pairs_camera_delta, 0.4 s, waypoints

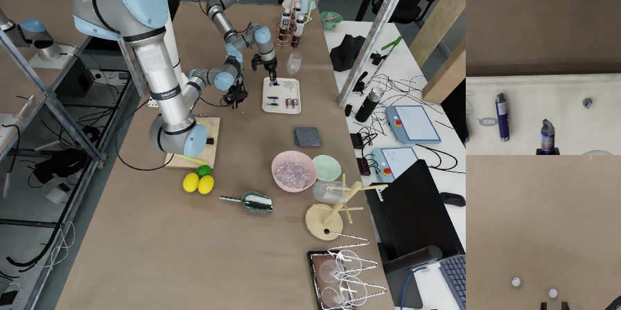R 10 -273 1364, 0 57 82, -96 22 -16, 18. L 249 -425 1429, 33 56 75, 12 -82 56, 12. Camera 1011, 0 -57 -82

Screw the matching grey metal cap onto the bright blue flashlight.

R: position x=+0 y=+0 z=+0 rotation rx=+0.0 ry=+0.1 rz=+0.1 grip=-1 | L: position x=+0 y=+13 z=+20 rotation rx=-0.1 ry=+0.1 rz=-0.1 grip=-12
